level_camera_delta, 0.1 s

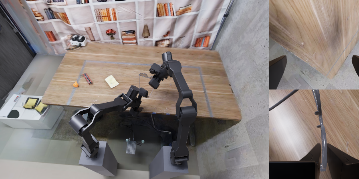R 145 760 617, -36 87 35, 56 -10 82, 5. L 82 841 479, 65 65 38, 37 -72 59, 85. Camera 945, 1 82 57, 100 -1 0

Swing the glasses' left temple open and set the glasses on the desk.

R500500500500500500495 L501501498500500499501
